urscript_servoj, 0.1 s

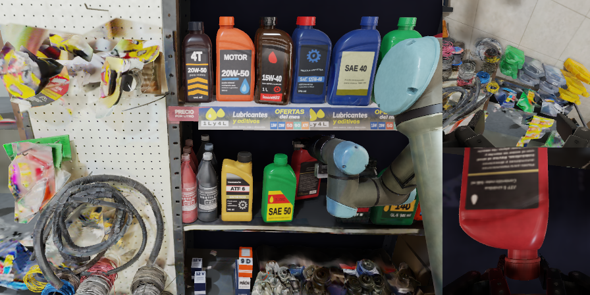R joints 77 -56 116 -227 -89 0, 728 -505 229, 95 -20 -23, 20 98 0, 41. L joints 73 -127 112 -104 -83 -14, 375 536 426, 48 -1 -88, 1 100 -1, 88. Camera -100 78 614, 87 -30 -39, -33 -95 0
servoj([1.3416, -0.9858, 2.0220, -3.9579, -1.5514, 0.0012]) # right
rq_move(135) # right
servoj([1.2692, -2.2094, 1.9495, -1.8088, -1.4474, -0.2493]) # left
rq_move(0) # left

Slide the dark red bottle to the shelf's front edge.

servoj([1.2680, -1.0167, 2.0902, -3.9833, -1.3733, -0.0409]) # right
rq_move(251) # right
